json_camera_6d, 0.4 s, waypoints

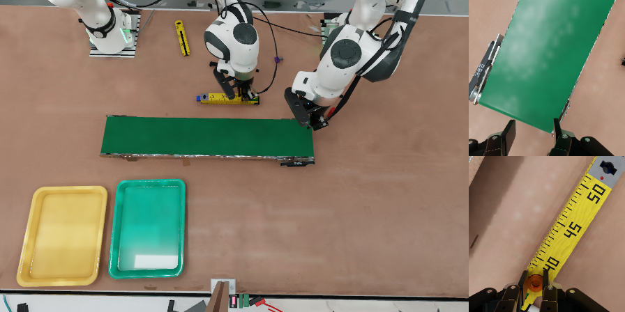R 32 -241 1127, -1 31 95, -50 -83 27, 21. L 250 -123 965, -2 32 95, -40 -87 28, 49. Camera 1036, 1 -32 -95
{"right": {"position": [0.032, -0.241, 1.127], "rotation": [-0.868, 0.469, -0.161, -0.496, -0.826, 0.268], "gripper": 0.021}, "left": {"position": [0.250, -0.123, 0.965], "rotation": [-0.915, 0.378, -0.140, -0.403, -0.871, 0.283], "gripper": 0.049}}

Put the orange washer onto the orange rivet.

{"right": {"position": [0.032, -0.241, 1.127], "rotation": [-0.864, 0.476, -0.165, -0.503, -0.821, 0.268], "gripper": 0.036}, "left": {"position": [0.250, -0.123, 0.965], "rotation": [-0.915, 0.377, -0.141, -0.403, -0.870, 0.286], "gripper": 0.049}}
